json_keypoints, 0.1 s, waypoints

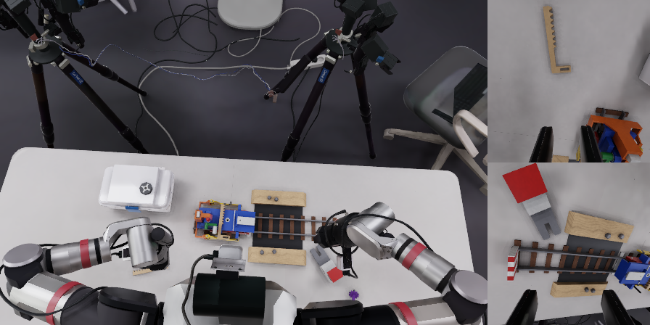R 262 -278 194, 1 27 -96, -21 94 26, 60. L 193 242 169, 2 -1 -100, 99 16 2, 24. Camera 46 -34 1358, 37 2 -93, 5 -100 -1
{"right": {"points": [260.2, -310.5, 310.1, 270.1, -316.3, 184.0, 253.1, -240.6, 204.9]}, "left": {"points": [190.9, 243.6, 288.7, 214.5, 246.0, 169.0, 171.4, 238.9, 168.4]}}

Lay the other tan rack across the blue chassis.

{"right": {"points": [260.7, -311.3, 309.8, 270.1, -317.0, 183.5, 252.8, -239.9, 205.3]}, "left": {"points": [159.7, 277.1, 209.0, 181.3, 280.6, 89.1, 138.3, 274.0, 89.0]}}
